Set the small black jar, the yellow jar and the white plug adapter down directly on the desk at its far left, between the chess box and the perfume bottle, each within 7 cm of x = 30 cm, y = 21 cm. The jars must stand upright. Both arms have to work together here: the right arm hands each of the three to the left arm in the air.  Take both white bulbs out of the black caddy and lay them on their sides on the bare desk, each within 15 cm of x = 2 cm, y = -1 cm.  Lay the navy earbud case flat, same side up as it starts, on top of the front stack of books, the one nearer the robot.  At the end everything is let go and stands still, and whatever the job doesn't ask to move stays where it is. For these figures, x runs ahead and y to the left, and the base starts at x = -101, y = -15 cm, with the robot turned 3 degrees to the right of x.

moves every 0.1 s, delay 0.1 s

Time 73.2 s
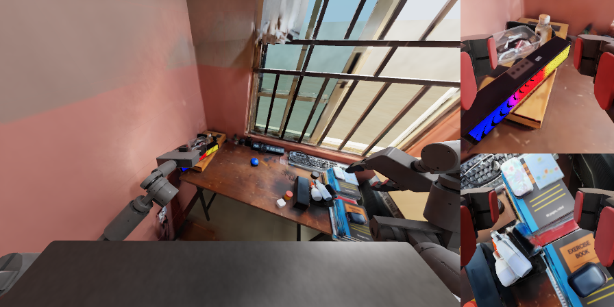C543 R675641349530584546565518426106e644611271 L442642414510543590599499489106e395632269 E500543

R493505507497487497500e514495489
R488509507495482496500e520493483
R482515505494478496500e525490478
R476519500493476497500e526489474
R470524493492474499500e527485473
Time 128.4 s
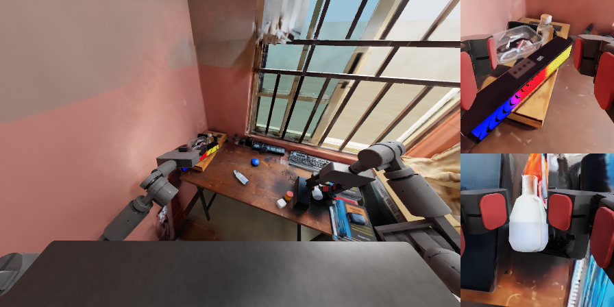C543 R640683357504597525596504471016e647608270 L442642414510543590599499489106e395632269 E500543

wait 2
R501500499500500500508
R502500499
R502500499
R502500499
R503501499
R502501500
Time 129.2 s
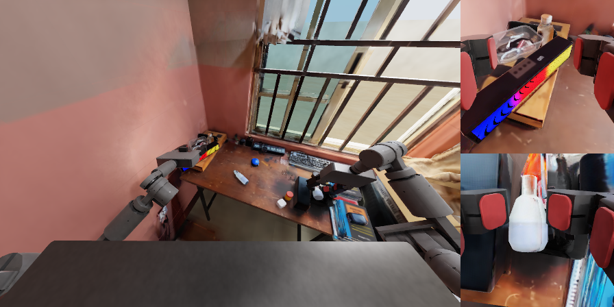C543 R641683356504597525596504471015e648608269 L442642414510543590599499489106e395632269 E500543

R501501500
R501502499
R501502499
R501502500
hold
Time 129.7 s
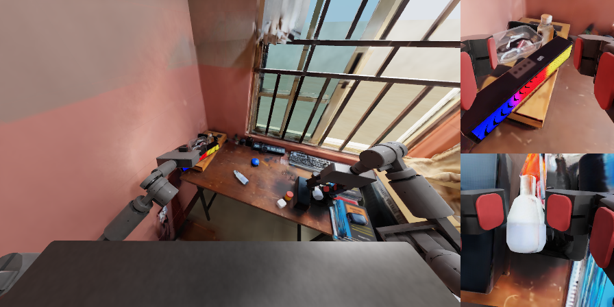C543 R641683357504597525596504471013e648608269 L442642414510543590599499489106e395632269 E500543

Re504497498
Re504497498
hold
hold
hold
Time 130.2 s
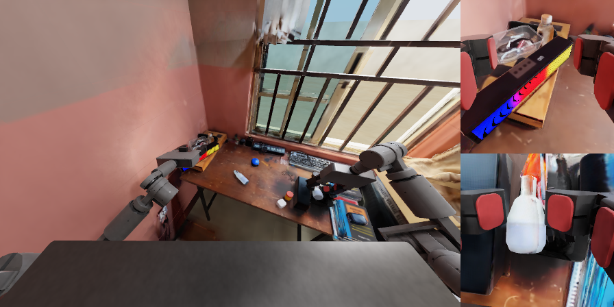C543 R641683357504597525596504471011e649607269 L442642414510543590599499489106e395632269 E500543

R500499499500500500507
R499498499
R499498499
R499497500
R499496500
R499495500
R500497500
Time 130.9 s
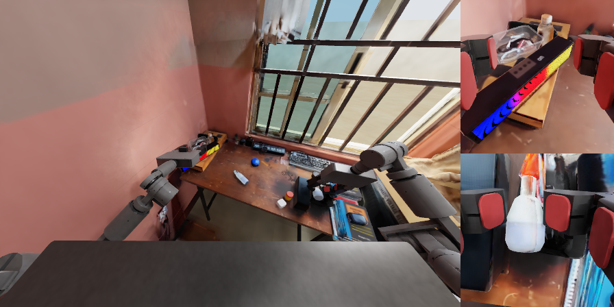C543 R642683356504597524596503471014e649607269 L442642414510543590599499489106e395632269 E500543

hold
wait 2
R499494501
R499489501
R500487501
R500487500
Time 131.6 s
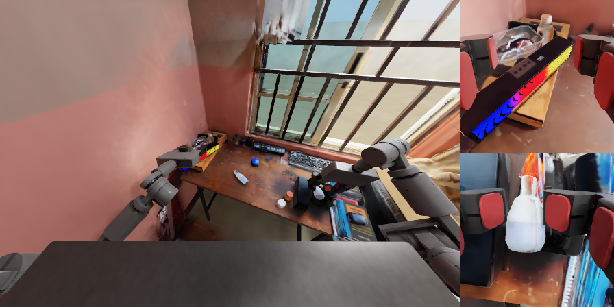C543 R642680356505597524596503471014e649606270 L442642414510543590599499489106e395632269 E500543

R500487500
R500487500
R500487500
R500487500
R499487500
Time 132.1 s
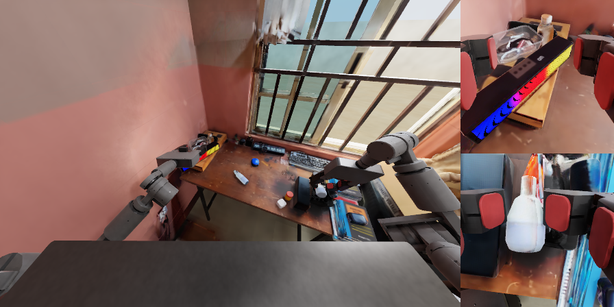C543 R642673355505597524596503471014e649603273 L442642414510543590599499489106e395632269 E500543

R500487500
R500487500
R500487501
R500487500
R500488500
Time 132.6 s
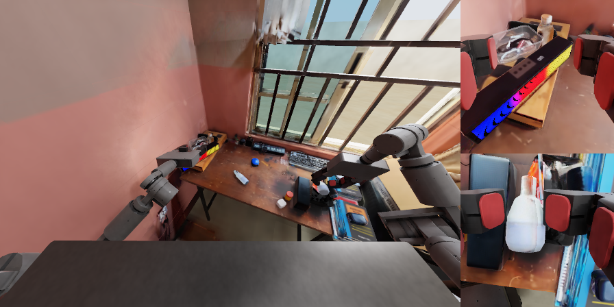C543 R642666356505597524596503471014e649600276 L442642414510543590599499489106e395632269 E500543

R500488500
R500487500
R499493500
hold
hold
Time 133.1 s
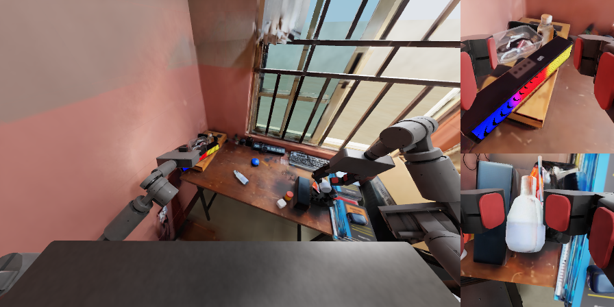C543 R642660356505597525596503471014e649598278 L442642414510543590599499489106e395632269 E500543

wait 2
R494502504500499501500e497500503
R478509515500497502500e488502510
R456518528499495503500e474504520
R435525537499493503500e461505527
R420529542500491502500e451505529
